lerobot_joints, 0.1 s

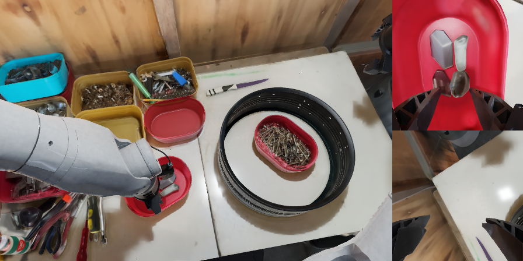R joints -133 59 60 -66 -91 14 -39, 494 -579 249, 40 -14 -91, -78 47 -42, 79. L joints -33 -85 57 -120 -127 29 13, 264 52 54, 0 0 -100, -94 -34 0, 40. Camera 105 -49 775, 41 -7 -91, -17 -99 0
{"right_j1.pos": -132.9, "right_j2.pos": 58.5, "right_j3.pos": 60.0, "right_j4.pos": -66.4, "right_j5.pos": -90.8, "right_j6.pos": 14.1, "right_j7.pos": -39.2, "right_grip.pos": 100, "left_j1.pos": -33.4, "left_j2.pos": -85.5, "left_j3.pos": 57.0, "left_j4.pos": -120.4, "left_j5.pos": -126.6, "left_j6.pos": 28.8, "left_j7.pos": 12.8, "left_grip.pos": 51}

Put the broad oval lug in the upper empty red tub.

{"right_j1.pos": -132.9, "right_j2.pos": 58.5, "right_j3.pos": 60.0, "right_j4.pos": -66.4, "right_j5.pos": -90.8, "right_j6.pos": 14.1, "right_j7.pos": -39.2, "right_grip.pos": 99, "left_j1.pos": -43.4, "left_j2.pos": -80.6, "left_j3.pos": 54.4, "left_j4.pos": -125.1, "left_j5.pos": -127.8, "left_j6.pos": 33.3, "left_j7.pos": 9.0, "left_grip.pos": 51}
